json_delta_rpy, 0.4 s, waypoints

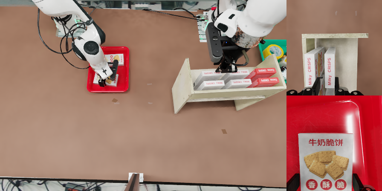R 409 -223 20, 0 0 -100, 99 -12 0, 89. L 549 303 465, 3 -1 -100, -100 -6 -2, 29. Camera 866 21 1045, -32 0 -95, -2 100 1

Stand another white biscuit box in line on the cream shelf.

{"right": {"rotation": {"roll": -0.2, "pitch": -0.2, "yaw": 0.0}, "grip": 0.84}, "left": {"position": {"x": -0.4, "y": 0.6, "z": 0.0}, "rotation": {"roll": -0.1, "pitch": -0.4, "yaw": 0.4}, "grip": 0.32}}
